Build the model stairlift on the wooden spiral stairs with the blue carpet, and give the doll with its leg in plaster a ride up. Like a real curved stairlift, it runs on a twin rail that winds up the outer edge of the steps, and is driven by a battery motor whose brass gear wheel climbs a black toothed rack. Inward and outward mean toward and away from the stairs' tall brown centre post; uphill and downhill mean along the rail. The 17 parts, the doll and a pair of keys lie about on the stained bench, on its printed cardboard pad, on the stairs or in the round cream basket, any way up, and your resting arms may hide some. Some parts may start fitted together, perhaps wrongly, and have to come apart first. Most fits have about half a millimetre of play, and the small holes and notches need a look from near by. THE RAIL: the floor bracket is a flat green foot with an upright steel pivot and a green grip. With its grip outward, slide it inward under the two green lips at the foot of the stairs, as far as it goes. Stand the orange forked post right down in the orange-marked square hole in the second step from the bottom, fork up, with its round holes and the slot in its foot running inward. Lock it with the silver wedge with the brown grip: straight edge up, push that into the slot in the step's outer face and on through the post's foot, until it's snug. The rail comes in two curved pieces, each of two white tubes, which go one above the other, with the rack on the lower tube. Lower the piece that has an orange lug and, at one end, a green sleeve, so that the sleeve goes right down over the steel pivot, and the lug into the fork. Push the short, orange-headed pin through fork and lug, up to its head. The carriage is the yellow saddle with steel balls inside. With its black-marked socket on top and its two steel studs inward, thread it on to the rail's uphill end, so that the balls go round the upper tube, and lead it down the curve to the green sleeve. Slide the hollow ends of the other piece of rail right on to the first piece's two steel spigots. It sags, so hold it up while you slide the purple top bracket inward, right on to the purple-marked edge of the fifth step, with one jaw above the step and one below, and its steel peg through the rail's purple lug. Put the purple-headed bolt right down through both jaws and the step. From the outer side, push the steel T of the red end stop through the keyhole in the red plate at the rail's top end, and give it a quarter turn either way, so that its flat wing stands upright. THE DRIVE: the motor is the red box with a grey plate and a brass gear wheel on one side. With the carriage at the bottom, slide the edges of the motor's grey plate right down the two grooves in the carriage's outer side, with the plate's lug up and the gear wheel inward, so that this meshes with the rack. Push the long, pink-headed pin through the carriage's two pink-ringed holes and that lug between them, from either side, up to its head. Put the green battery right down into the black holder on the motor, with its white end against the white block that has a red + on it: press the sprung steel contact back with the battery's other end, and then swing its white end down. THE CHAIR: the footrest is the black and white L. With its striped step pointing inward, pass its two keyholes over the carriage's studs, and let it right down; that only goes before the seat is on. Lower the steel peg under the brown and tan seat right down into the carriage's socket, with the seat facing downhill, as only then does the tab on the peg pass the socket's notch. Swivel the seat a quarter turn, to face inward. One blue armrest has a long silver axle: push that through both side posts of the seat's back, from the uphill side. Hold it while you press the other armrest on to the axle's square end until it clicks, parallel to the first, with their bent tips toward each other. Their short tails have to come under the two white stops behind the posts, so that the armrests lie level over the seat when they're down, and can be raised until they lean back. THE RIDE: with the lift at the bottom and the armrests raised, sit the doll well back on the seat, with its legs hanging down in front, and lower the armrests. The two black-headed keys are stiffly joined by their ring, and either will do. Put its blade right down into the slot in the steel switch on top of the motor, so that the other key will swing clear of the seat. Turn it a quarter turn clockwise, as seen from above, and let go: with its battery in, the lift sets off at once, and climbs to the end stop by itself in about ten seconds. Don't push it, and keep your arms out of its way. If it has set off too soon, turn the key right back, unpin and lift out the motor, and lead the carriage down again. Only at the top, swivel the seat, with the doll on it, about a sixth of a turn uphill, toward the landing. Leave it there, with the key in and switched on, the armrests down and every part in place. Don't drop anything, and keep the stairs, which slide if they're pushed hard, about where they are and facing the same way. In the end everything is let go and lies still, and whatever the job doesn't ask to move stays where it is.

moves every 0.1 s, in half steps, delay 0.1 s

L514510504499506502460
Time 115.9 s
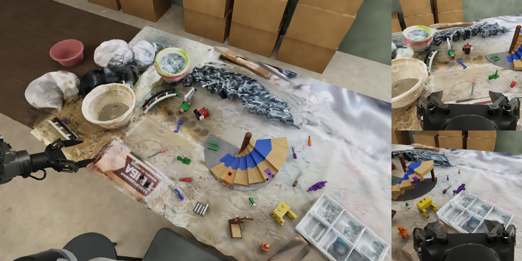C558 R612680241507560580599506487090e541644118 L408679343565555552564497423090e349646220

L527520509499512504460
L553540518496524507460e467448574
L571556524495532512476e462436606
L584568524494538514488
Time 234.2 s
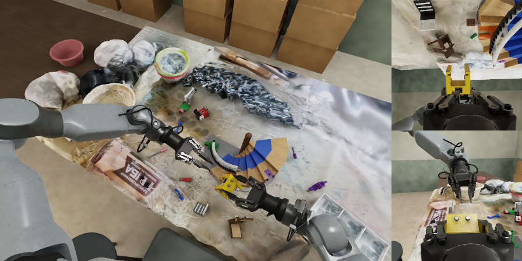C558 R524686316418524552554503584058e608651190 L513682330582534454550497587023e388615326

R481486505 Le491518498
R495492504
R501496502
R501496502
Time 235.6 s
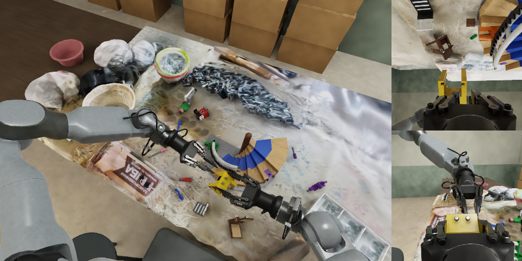C558 R520684317416521550552503585058e608651193 L519685327582534455549497587023e391619328

L526508480e508524506
L514502490
L507500494
hold
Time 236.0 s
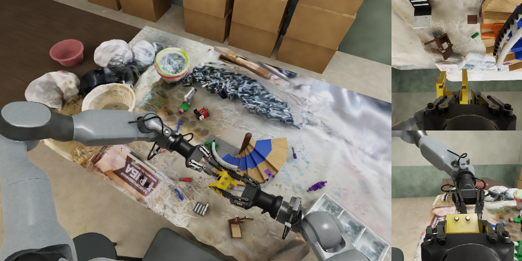C558 R520684317416521550552503585058e608651193 L522686325582534454550497587023e392621329

hold
L501498498500500500477
L501498498500500500477
L501498498499500498486
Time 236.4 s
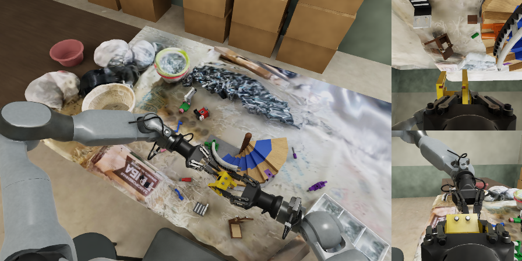C558 R520684317416521550552503585058e608651193 L522686324582534454550498587013e392621329

L502498499499500498490
L500498500500500500490
L500498500500500500490
hold
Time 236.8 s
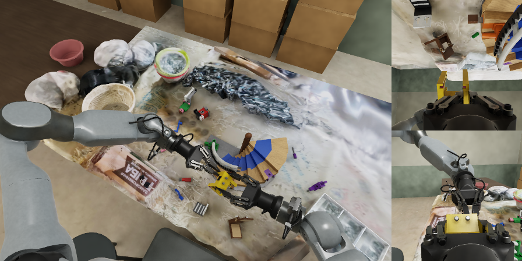C558 R520684317416521551552503585058e608651193 L522686324582534454550497587011e392621329

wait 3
R500500500502500499514
R500500500502500499512
R500500500500500500511
hold
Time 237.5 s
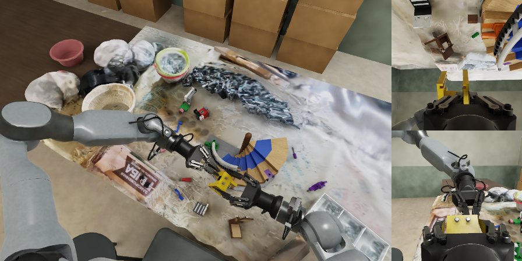C558 R520683317416521551552502585068e608651193 L522686324582534454550497587011e392621329

hold
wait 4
R516498491
R532494481
R562490468499502496500
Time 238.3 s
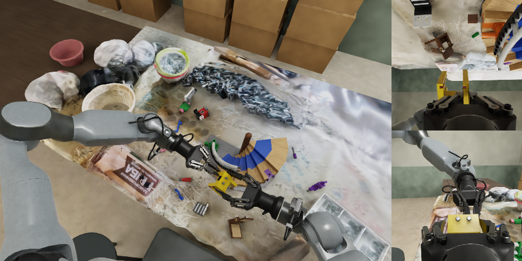C558 R522683316416521550551503586069e608650191 L522686324582533454550497587011e392621329

R582488458498502492500
R601490453497506482500
R613494451497508474500 Le493516498
R615492445496506470500 L509502502495492504490e488516495
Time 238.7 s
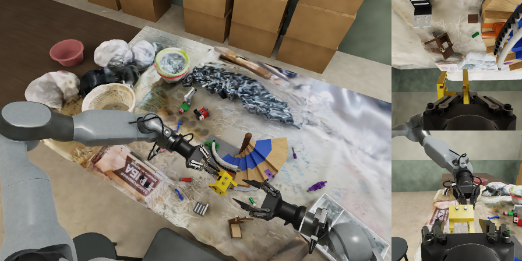C558 R539681306419530550553499585069e607639179 L522686324582534454550497587011e391621328

R617492444496506470500 L519502503491484505490
R620490445496508470500 L534500503484468511490
R620492445496510470500 L545502506478456517490
R619490443496510470500 L549500498474450518490
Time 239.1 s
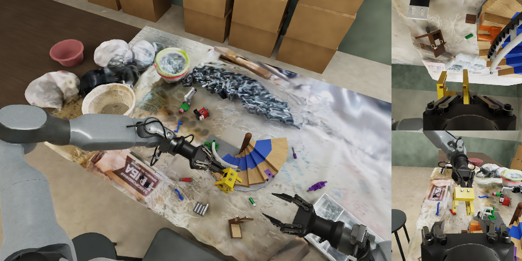C558 R561679294429547552555492583069e604629167 L529687328588537471527511596011e389622327

R617490442494508471500 L551498496472448520490
R617488442494508471500 L550494492473448522490
R615486445494510471500 L550490492475448524490
R598488451495510474500 L545492489479450527490
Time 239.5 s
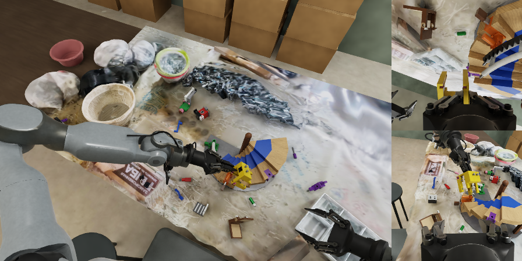C558 R582678282442563552556485582069e599621158 L539688332587549501482531593011e392620328

R584488458496508478500 L543490490479450527490
R558492469498504484500 L538490494481450528490
R542494480499504490500e490500486 L534490497482450530490
R520498490e496504493 L532486501480448533490
